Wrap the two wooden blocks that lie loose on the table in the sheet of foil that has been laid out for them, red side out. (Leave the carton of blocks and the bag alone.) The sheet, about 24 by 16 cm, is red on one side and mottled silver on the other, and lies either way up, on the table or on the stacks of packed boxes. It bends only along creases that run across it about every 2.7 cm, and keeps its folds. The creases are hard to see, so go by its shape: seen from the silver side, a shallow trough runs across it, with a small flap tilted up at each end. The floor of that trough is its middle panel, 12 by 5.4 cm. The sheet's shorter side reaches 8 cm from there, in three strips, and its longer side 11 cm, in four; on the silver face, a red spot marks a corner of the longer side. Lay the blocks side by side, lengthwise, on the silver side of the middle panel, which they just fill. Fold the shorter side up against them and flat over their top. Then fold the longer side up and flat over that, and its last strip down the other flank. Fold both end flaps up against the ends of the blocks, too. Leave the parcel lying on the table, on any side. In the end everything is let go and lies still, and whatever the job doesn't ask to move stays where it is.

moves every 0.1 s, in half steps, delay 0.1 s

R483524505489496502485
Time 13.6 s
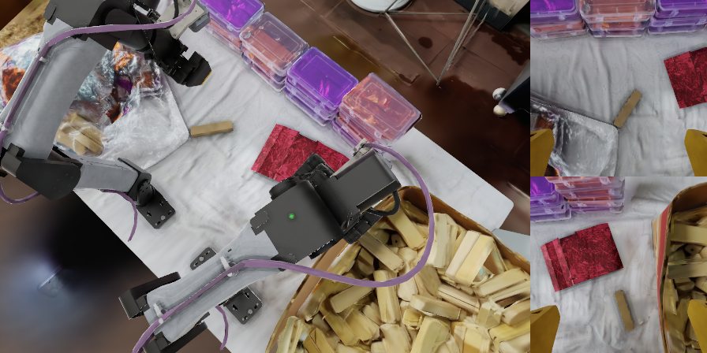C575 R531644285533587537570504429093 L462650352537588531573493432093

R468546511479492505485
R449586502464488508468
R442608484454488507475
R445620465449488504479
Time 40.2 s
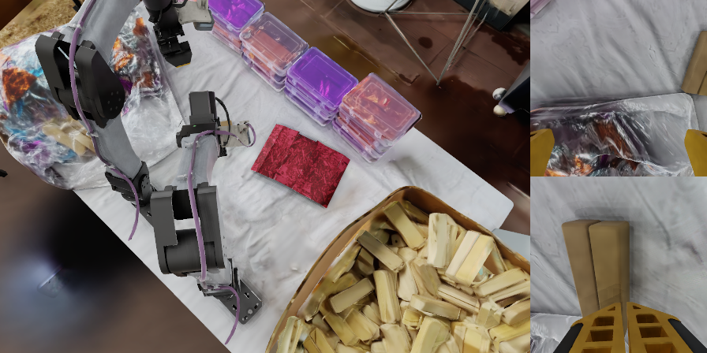C575 R465711338493593537515538409000 L447677379507600501537498407093

R490526525
R488524522
R490518525
R490514527
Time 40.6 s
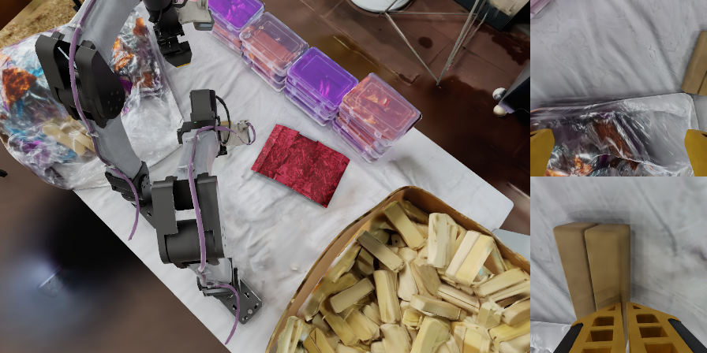C575 R465714339493594535515535408000 L447677379507600501537498407093

R490514525
R488514524
R491514519
R492514513
R494514501
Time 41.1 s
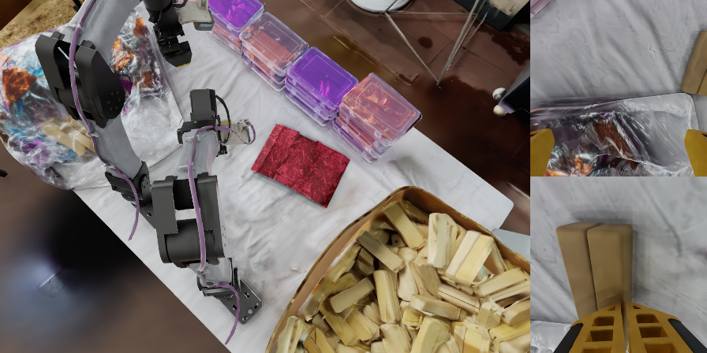C575 R464714339493593536515537408000 L447677379507600501537498407093

R495516491
R497518483
R498518475
R499518469
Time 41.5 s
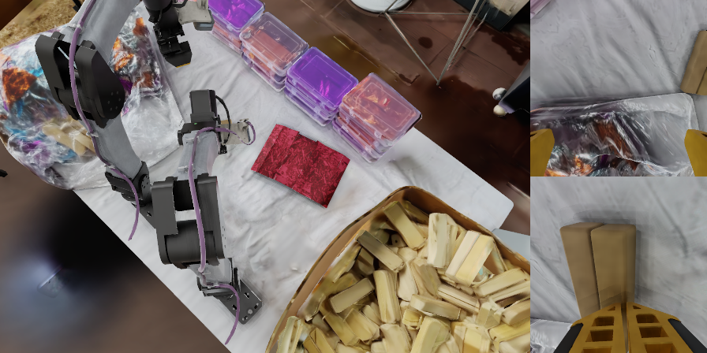C575 R464713340493592538515539409000 L447677379507600501537498407093

R500518462494502501500
R501518460494502501500
R501518460492502501500
R500504478
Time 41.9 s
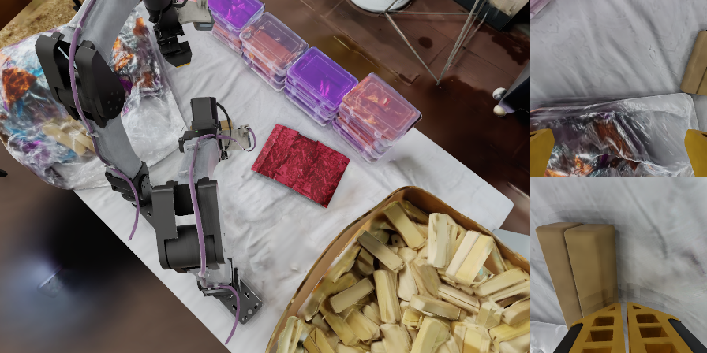C575 R465716336493593537515537409000 L447677379507600501537498407093

R497490493
R496488497
R496490497
R496490497
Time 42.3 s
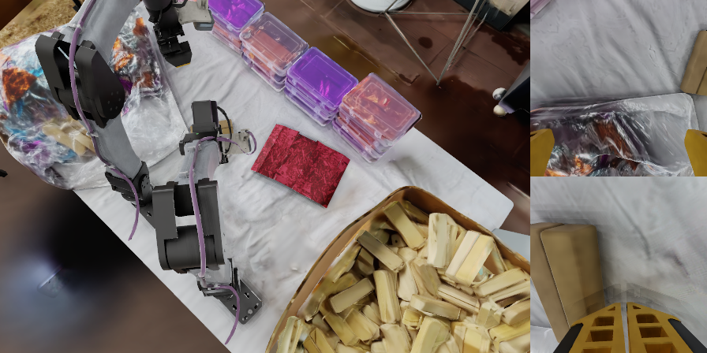C575 R465717334493593536515536408000 L447677379507600501537498407093

R497490495
R497492495
R499496496
R499502494
R499504494
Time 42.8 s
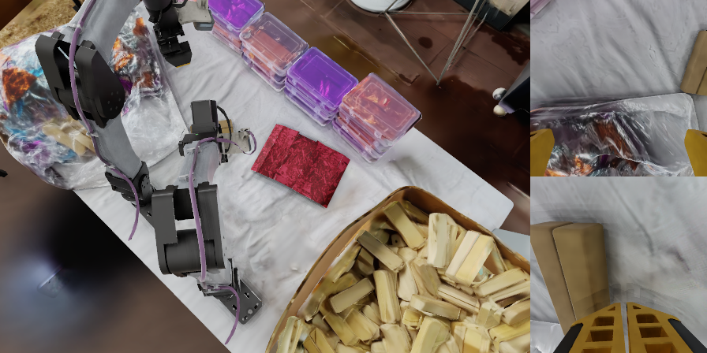C575 R465715334493593537515538409000 L447677379507600501537498407093

R499504496
hold
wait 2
R498490498518498503514
R501480496535498508509
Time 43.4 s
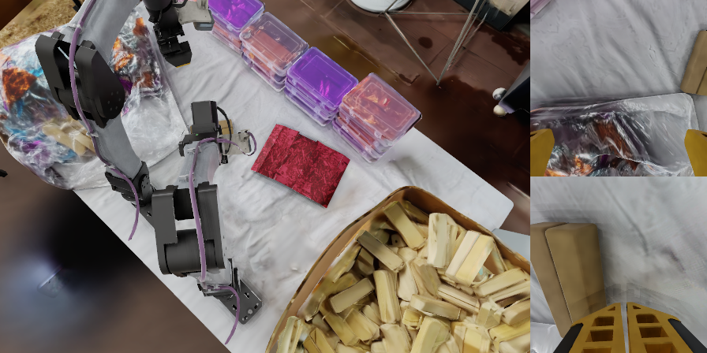C575 R465716333493593537514537408001 L447677379507600501537498407093

R499474508555498511513
R493466539571498514505
R489466569575498514507
R488466583577498515500
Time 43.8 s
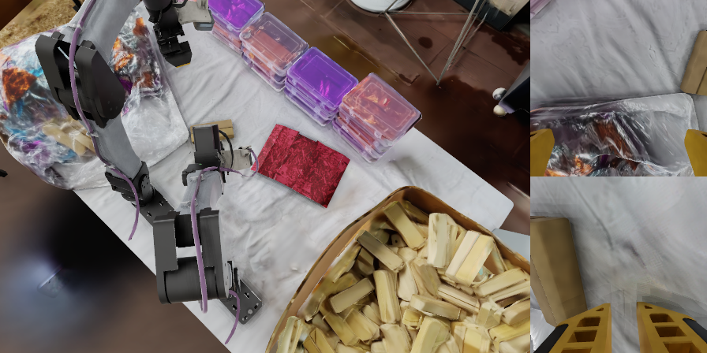C575 R465717327490585551513552416015 L447677379507600501537498407093

R489462589563498512500
R491470582549498508500
R495482566534500506500
R498492548523500506500
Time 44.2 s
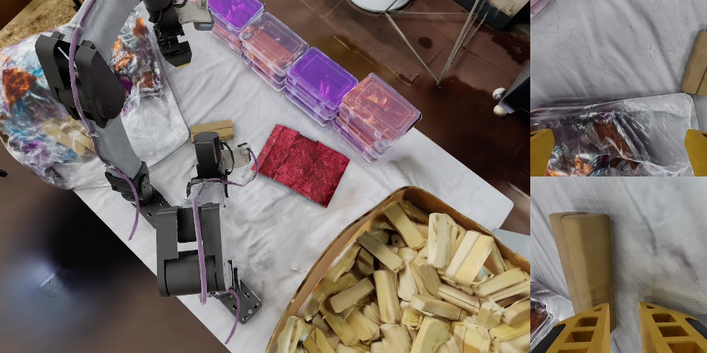C575 R464716333487571569511571430017 L447677379507600501537498407093

R498500534515500505500
R500504526512500504500
R500504522510498504500
R501502518510498502500
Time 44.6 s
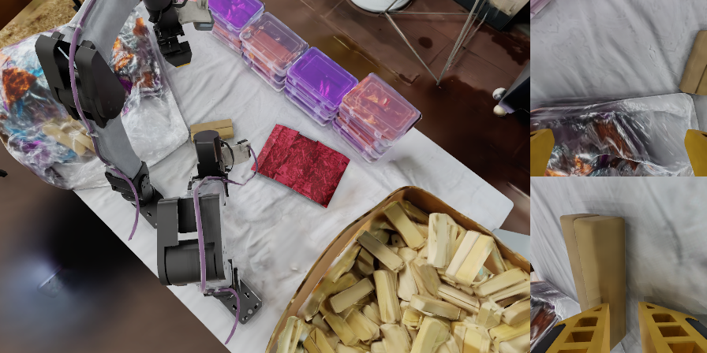C575 R464716336487568572510574433017 L447677379507600501537498407093

R501502518508498501500
R501500516508500501500
R502500511508500503500
R503500505508500501500
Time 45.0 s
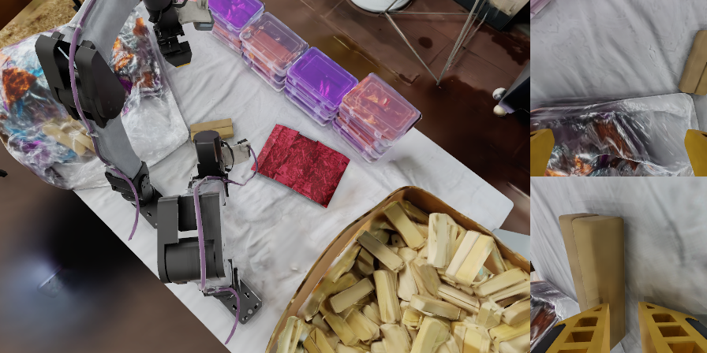C575 R463716336486567573510574434017 L447677379507600501537498407093

R505500497508500501500
R505496497508500501500
R508496491506500501500
R508496487
